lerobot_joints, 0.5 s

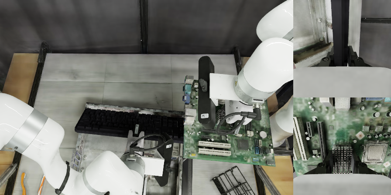R joints 59 -46 -29 50 -21 91 41, -60 -264 337, 0 0 -100, 100 -7 0, 36. L joints -24 32 -1 88 48 83 -38, -54 -10 170, 78 -6 -62, 61 -5 79, 21. Camera -312 -37 973, 43 0 -90, 2 -100 1
{"right_j1.pos": 58.9, "right_j2.pos": -45.9, "right_j3.pos": -28.6, "right_j4.pos": 49.9, "right_j5.pos": -20.6, "right_j6.pos": 91.0, "right_j7.pos": 40.8, "right_grip.pos": 41, "left_j1.pos": -24.3, "left_j2.pos": 32.0, "left_j3.pos": -1.3, "left_j4.pos": 88.2, "left_j5.pos": 47.8, "left_j6.pos": 83.4, "left_j7.pos": -37.8, "left_grip.pos": 24}

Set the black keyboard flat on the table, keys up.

{"right_j1.pos": 58.9, "right_j2.pos": -45.9, "right_j3.pos": -28.6, "right_j4.pos": 49.9, "right_j5.pos": -20.6, "right_j6.pos": 91.0, "right_j7.pos": 40.8, "right_grip.pos": 0, "left_j1.pos": -22.7, "left_j2.pos": 24.9, "left_j3.pos": -0.7, "left_j4.pos": 85.8, "left_j5.pos": 48.0, "left_j6.pos": 84.8, "left_j7.pos": -33.1, "left_grip.pos": 0}
